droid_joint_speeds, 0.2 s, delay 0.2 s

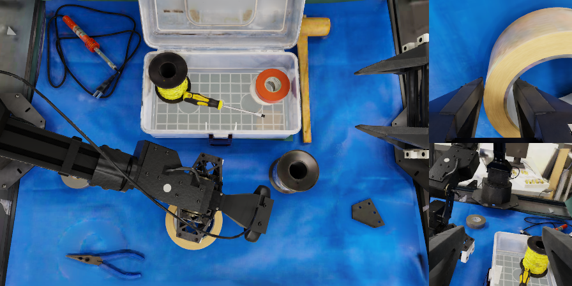R joints 2 -55 70 1 -16 -10, -2 -181 302, -1 100 2, 99 0 17, 63. L joints -15 28 3 0 60 0, -115 37 35, 1 1 -100, -96 27 -1, 19. Camera -140 10 678, 21 0 -98, 1 -100 0

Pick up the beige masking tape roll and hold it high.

[0.00, 0.00, 0.00, 0.00, 0.00, 0.00, 0.00, 0.08, -0.57, 0.43, -0.13, -0.36, 0.10, 1.00]
